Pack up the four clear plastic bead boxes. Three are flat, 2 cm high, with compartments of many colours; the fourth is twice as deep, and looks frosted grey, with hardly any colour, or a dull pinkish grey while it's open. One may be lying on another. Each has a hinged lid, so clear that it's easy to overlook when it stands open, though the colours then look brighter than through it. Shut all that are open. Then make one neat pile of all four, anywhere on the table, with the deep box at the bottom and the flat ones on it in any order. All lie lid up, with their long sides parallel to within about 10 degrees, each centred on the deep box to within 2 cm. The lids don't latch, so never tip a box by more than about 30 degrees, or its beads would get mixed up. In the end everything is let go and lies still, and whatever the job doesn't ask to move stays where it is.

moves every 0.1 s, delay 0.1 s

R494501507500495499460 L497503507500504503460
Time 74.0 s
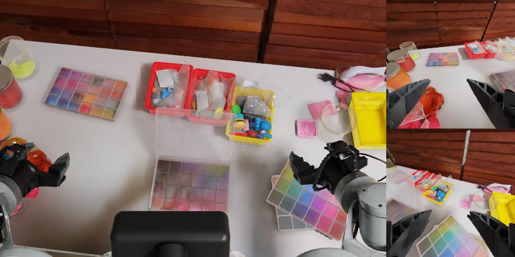C561 R565725359475558577596503529079e562712238 L420726360524558578596500471079e426711237

R488503513499490499460 L495506514499507507460
R480505523499482497460 L491511524498512512460
R475506530499478497460 L490513531498516515460
R473506533498476496465 L486515535498518517466
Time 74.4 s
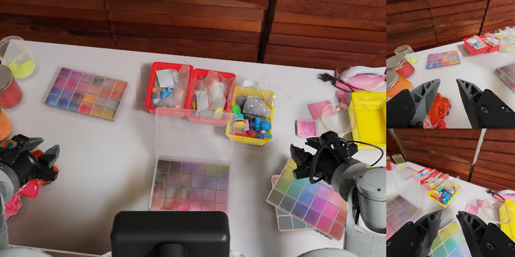C561 R559727365463560571589502546026e571712246 L418729366526562574590511459026e415710243

R473505534498475496482 L486516536497519517483
R473505535499475496500 L485517537497519518500
R473505535499475496500 L486517538498518518500
R471505532499475497500 L486517537498518518500
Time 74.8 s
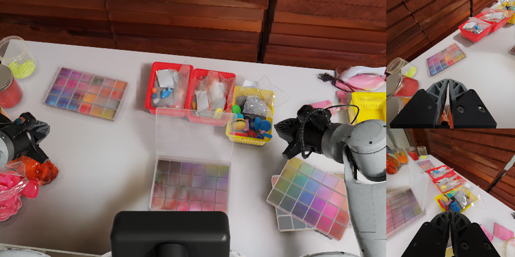C561 R548730377443564552567500574000e585708268 L413735381528570565571531436000e397703260

R470505531499476497500 L486516537498518519500
R469506524499477497500 L485516538498518519500
R469506519499478497500 L486516538498518519500
R467507513499479497500 L485515538499517519500
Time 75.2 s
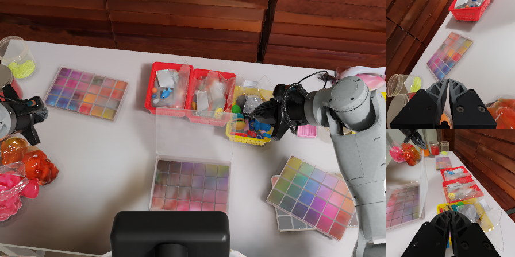C561 R536734387432567529538499592000e587702291 L408742396524579556541544420000e390696279

R465507510499480498500e489481543 L486514538499517519500
R471505507499484499500e492481534 L488515537499517519500
R481505506500488498500 L488515538499517519500
R489502503500494499500 L488514536500515517500
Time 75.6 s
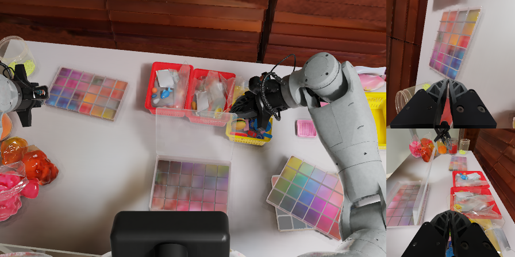C561 R524737390428569510513500599000e583696306 L402749410514585551505550414000e394692297

R495500501 L489512533500514516500
Re508491503 L491509524500510512500
Re510489503 L494506518500507509500
R504502500 L495503509500503505500
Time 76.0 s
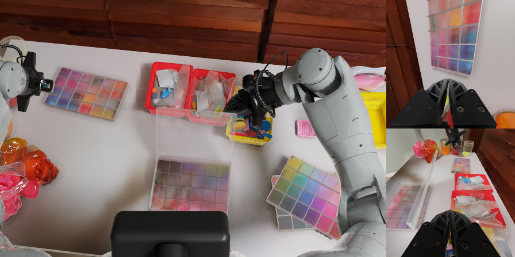C561 R521736390428569507510500600000e582694309 L398753422506587549480549415000e400688310

L499501503
hold
hold
hold
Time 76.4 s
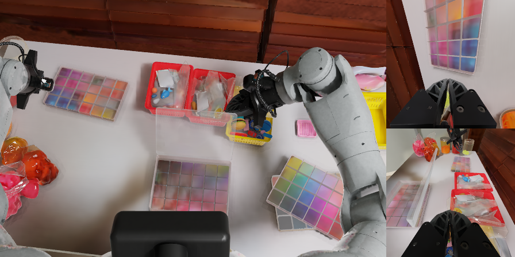C561 R521737390428569507510500600000e583693309 L397754423504587549477549416000e401687312

hold
hold
hold
hold
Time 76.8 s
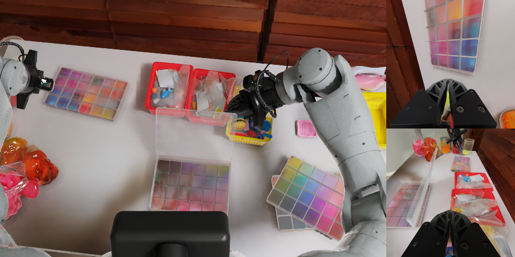C561 R522737390428569507510500600000e584692308 L397754423504587549477549416000e401687312

R498497490
R495494479
R494493470
R494493468
R494491462e523495474
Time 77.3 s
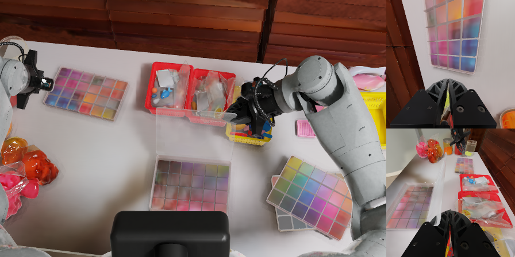C561 R520734382428569508510500599000e589693303 L397754423504587549477549416000e401687312

R494489457e525492471
R494497453
R491503452499499498500
R488513454499499496500
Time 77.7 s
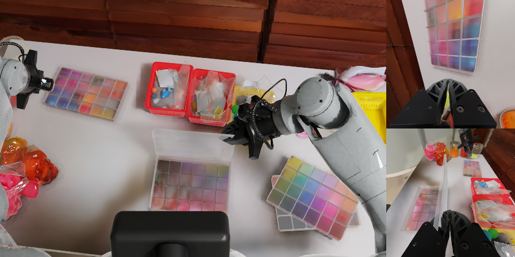C561 R517731366429570508511500599000e597692292 L397754423504587549477549416000e401687312

R486518457499499494500
R484526463498499492500
R482530469498499491500
R481528478499499492500
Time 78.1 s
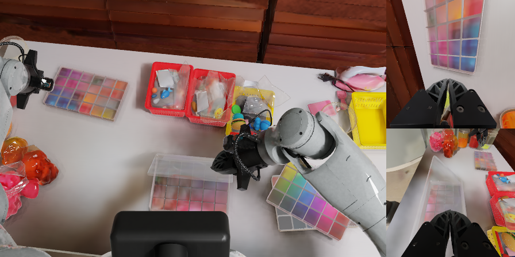C561 R512739352436577507511500599000e599692285 L397754423504587549477549416000e401687312

R481524485499499494500
R483521492499499496500
R484519495499499497500
R489504502
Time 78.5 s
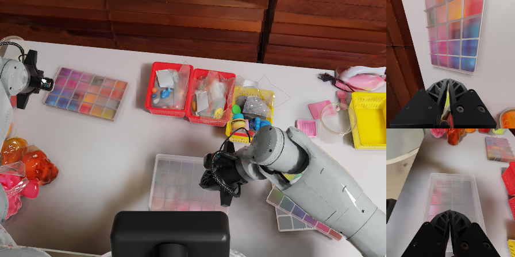C561 R506749347443582506510500599000e595696286 L397754423504587549477549416000e401687312

R491488506
R492484519
R490487525
R487494539
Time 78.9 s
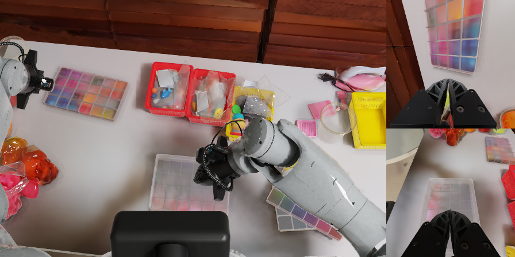C561 R502747351444583505510501600000e591697292 L397754423504587549477549416000e401687312

R484498548
R483502549
R484504545
R489515530e474505518
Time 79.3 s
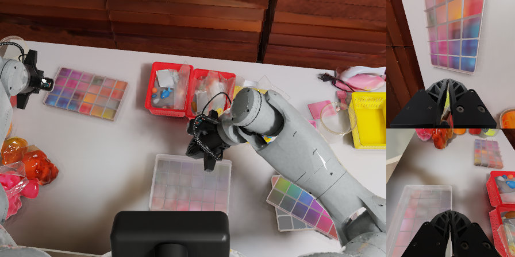C561 R497747368444583505510501599000e582698304 L397754423504587549477549416000e401687312

R493523519e479508507
R496527507
R498526503
R499516499
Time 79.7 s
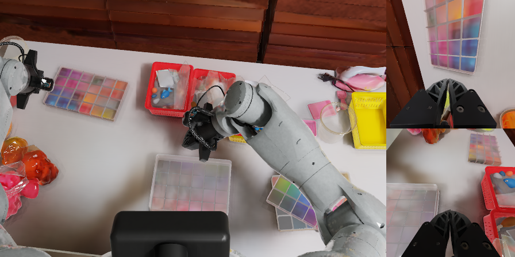C561 R495755376444583506510500599000e575700308 L397754423504587549477549416000e401687312

R498506497
R498500499
R498500499
R498500499
R498500499
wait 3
R499500489
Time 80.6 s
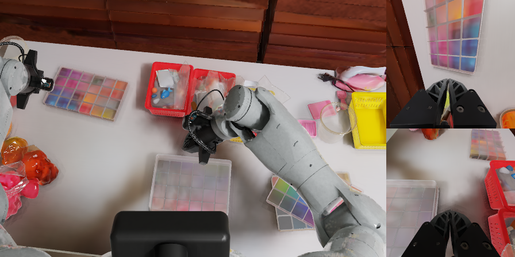C561 R495758376444583505510501600000e575701307 L397754423504587549477549416000e401687312

R498500479
R499501473
R500501472
R499501470
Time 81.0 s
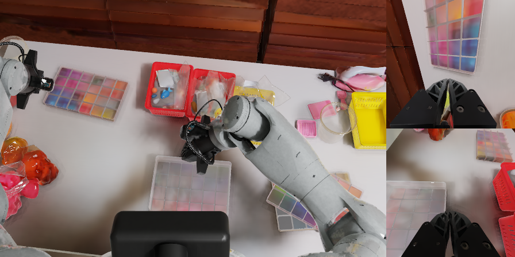C561 R494758368444583506510500600000e577702302 L397754423504587549477549416000e401687312

R499501469
R499501473
R500502478500500499500
R501501484
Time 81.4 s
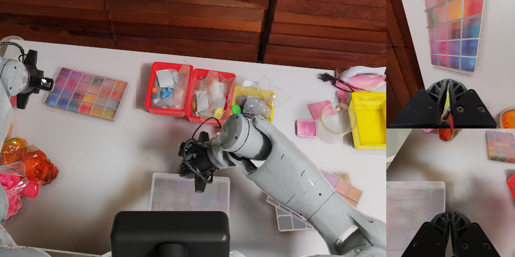C561 R493758357444583506510500600000e581704296 L397754423504587549477549416000e401687312

R501501487
R498499504
R494496519
R481491531504502498500
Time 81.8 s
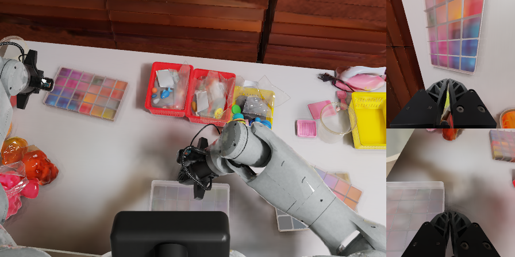C561 R492758356444583505510500600000e580704295 L397754423504587549477549416000e401687312

R470490534508503497500
R459489534510504497500e461507521
R456489536511505497500e456507520
R452489536511504498500
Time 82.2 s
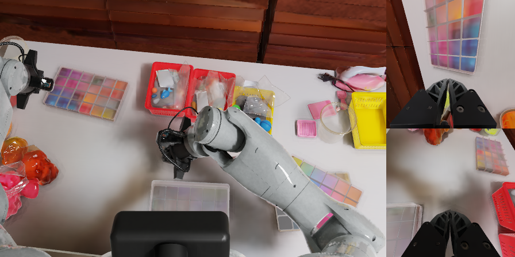C561 R480754370449584518515488598000e569706304 L397754423504587549477549416000e401687312

R455491537511504497500
R459496541511505496500
R461499543511505496500
R466503543510504496500
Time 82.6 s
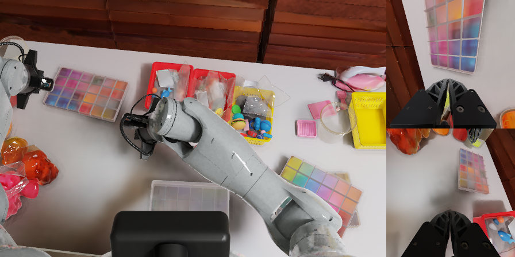C561 R463752386455582535521471593000e551705311 L397754423504587549477549416000e401687312

R469505542509504496500
R479505533507503497500e460490506
R484503523505502498500e470492503
R493503512
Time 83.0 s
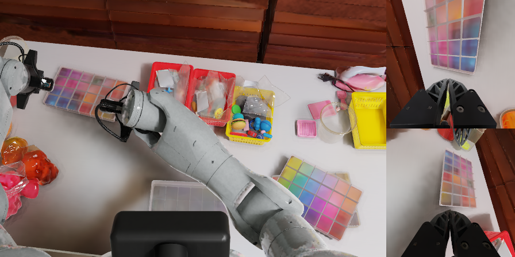C561 R453754401461579547523458588000e534702316 L397754423504587549477549416000e401687312

R498501504
R502499502
R501499502
R501499502
R502499502
hold
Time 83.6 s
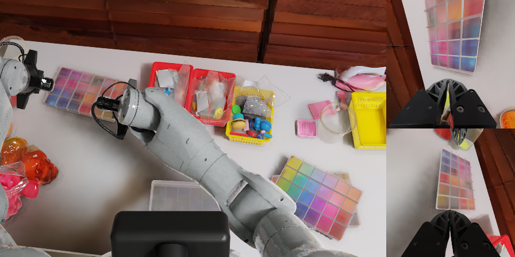C561 R451754403461579548523458587000e531701316 L397754423504587549477549416000e402687313

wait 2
R504502499 L498502502
R508503498 L496504504
R507511497 L498510503
R503517498 L499515501
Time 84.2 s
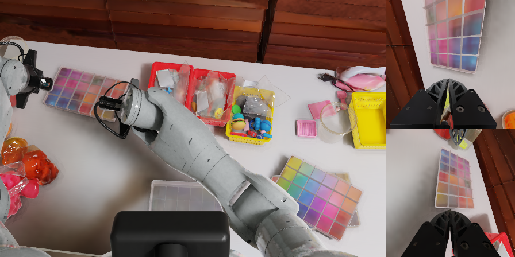C561 R453754403461578549524457587000e532701316 L396755425504587549477549416000e403687314

R500519498 L501517499
R498516498 L500514498
R494510499 L503509498
R491506500 L505505498
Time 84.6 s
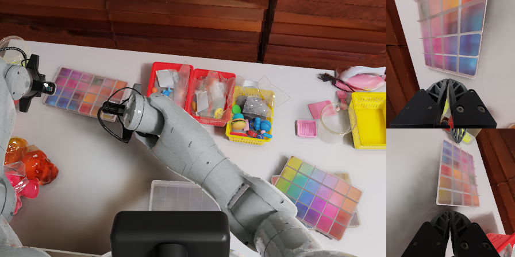C561 R454760403462578549524457587000e531702315 L397760425504587550477549416000e404688315

R489501500500499501500 L507503499
R490497500 L507501499499501499500
R492497500500499501500 L506501499
R493497499 L505500500500501499500
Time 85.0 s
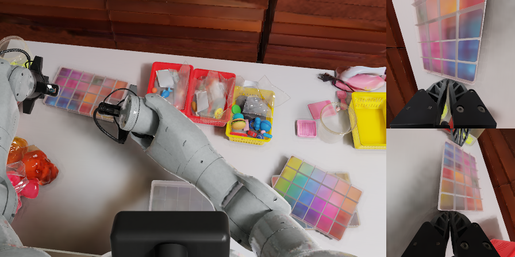C561 R450761403461578548523458587000e529701315 L399761424505587549477549416000e405689314

R495498488498499500500 L505500495500505500500
R494499477495500500500 L504500490499509500500
R494501468493500500500 L503501485497511501500
R496502463492500500500 L506502482496512501500
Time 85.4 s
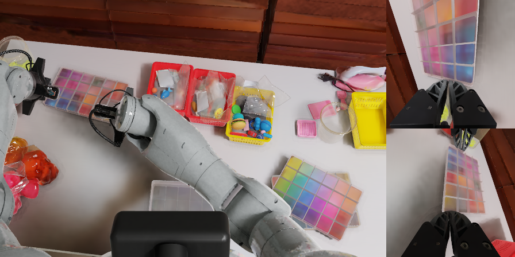C561 R448760398461580545524462589000e529702314 L400761422509588548470548418000e403689313

R499502463491499499500 L511502480495512501500
R502502464490499499500 L512502479495510501500
R507501468491500500500 L516501479495509501500
R511502470491500501500 L517501477494507501500
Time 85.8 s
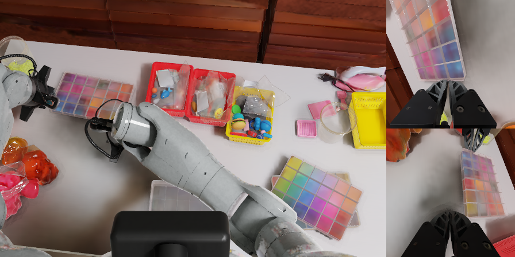C561 R449760384461586534523473594000e533705312 L405761414514591540457542420000e400689310

R516503473490499501500 L520501477493505501500
R519503475490499502500e517509490 L521501477493503501500
R523502479491499502500e518510488 L523500478493501501500
R525503480491500502500 L523500478493500501500
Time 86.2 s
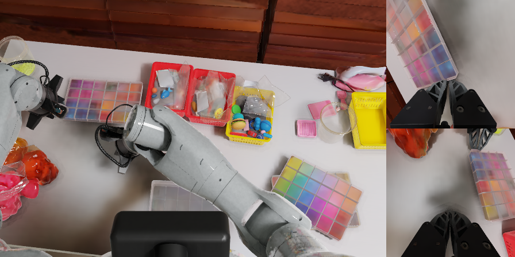C561 R455760373459589521522487597000e540708309 L412762405514594530452533419000e399690307

R529503485491500502500 L525500478493498500500
R530502486491500502500 L525500478493497500500
R532502490492500501500 L527500479493496500500
R532501490492500501500 L528500479493494499500
